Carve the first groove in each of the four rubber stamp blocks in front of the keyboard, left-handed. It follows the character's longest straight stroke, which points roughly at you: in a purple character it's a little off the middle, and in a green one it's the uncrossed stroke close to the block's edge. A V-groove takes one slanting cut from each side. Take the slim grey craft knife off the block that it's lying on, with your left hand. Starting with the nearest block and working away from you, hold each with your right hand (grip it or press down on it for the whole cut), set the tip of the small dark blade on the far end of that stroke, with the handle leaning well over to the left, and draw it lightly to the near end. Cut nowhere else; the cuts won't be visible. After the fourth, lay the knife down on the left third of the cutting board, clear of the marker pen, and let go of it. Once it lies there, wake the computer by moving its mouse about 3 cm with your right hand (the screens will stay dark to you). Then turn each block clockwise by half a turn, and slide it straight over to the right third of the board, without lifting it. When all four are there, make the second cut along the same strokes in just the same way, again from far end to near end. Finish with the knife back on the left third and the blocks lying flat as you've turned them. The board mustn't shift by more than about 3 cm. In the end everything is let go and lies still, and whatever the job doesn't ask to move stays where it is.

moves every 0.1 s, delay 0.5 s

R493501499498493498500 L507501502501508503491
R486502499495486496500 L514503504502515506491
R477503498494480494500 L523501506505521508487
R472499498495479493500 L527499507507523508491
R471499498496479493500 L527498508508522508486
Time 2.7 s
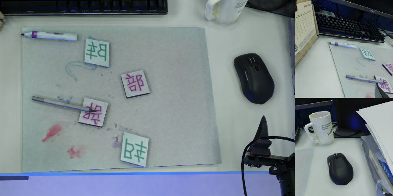C568 R582688313504522597600508494089 L440688310530521593591465478089

R472500498496479493500 L527497509508522508491
R473501498496479493500 L527495510509522508487
R472500498496479492500 L527496510509523508491
R473500498496479493500 L526498509508523508486
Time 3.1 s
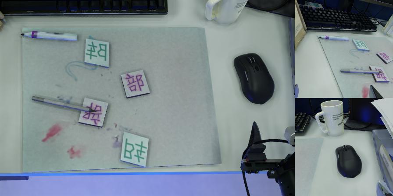C568 R576692313488531594599503512089 L446692311547525585587471460073

R474501498496479493500 L526500508508523508490
R474503498496479493500 L525503507507523508486
R473503498497479493500 L525505507506522508491
R474502498497479494500 L524508507505522507487
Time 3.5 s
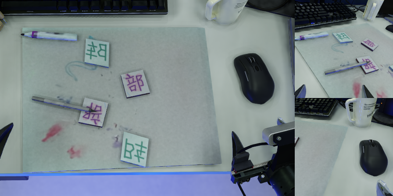C568 R567694311468541585593499536089 L455694315565528571576480438057

R475502499497479494500 L524510506504523507491
R475503499497479494500 L522511506504523507492
R474505498497479494500 L521512506504523507500
R475506498496480495500 L519515505504523507500
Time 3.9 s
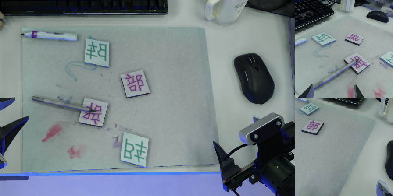C568 R557698310451551571581496558089 L464695319579531553558492419039

R477505498497481495500 L516514504503521507500
R484502498498486497500 L511510500502516504500
R486501498499488498500 L507509499501514503500
R487501499498488498500 L506508499501513502500
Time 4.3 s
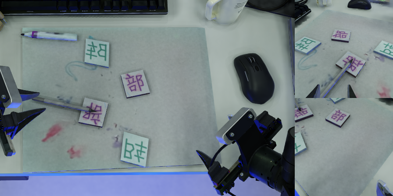C568 R549701309440560553564496577089 L471700324587538533536500407028

R487500499498488498500 L505507499501512502500
R489499499498490499500 L505505498500511501500
R492499498499493500500 L504502497500508500500
R492499498499492500500 L503502497500509500500
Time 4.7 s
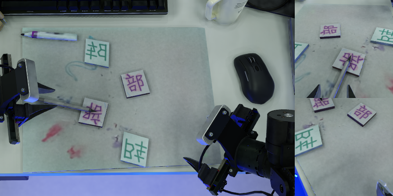C568 R543704308436566539549497587089 L475705327588544517516505401028

R491499499498490499500 L502503498500511501500
R490499499497488498500 L502504498500513502500
R491499498497489499500 L501503496500512502500
R494498497499493500500 L501501494499507500500
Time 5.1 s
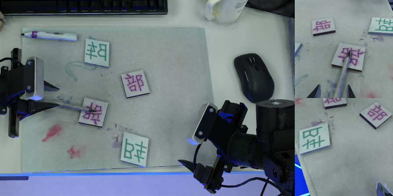C568 R540706308434569530539498592089 L476708329587548508505507400028

R496497498500496501500 L501500494499503499500
R497496499 L501499496
R497496499 L501499496
R497495500 L501499496
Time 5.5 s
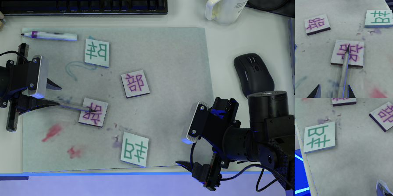C568 R538707308434573520529501596089 L477710330586551497492509401028

R497495500 L501498496
R497496500 L501498497
R498498499 L501498498
L501498499
